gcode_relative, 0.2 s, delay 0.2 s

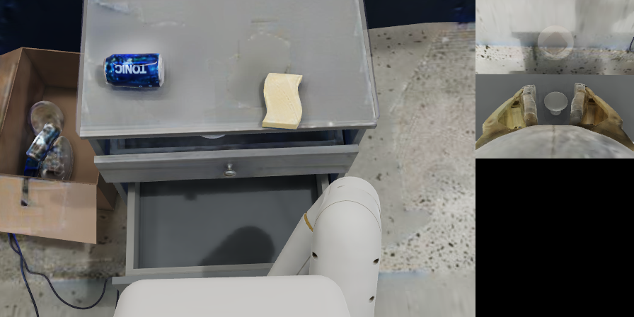R 308 -28 -426, 34 -1 -94, 4 100 0, 51. Camera 64 -11 1083, 37 -4 -93, -10 -100 0

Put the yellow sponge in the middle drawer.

G91 G1 X-9.1 Y0.4 Z28.1 A0.0 B-0.1 C-0.1 S55.6
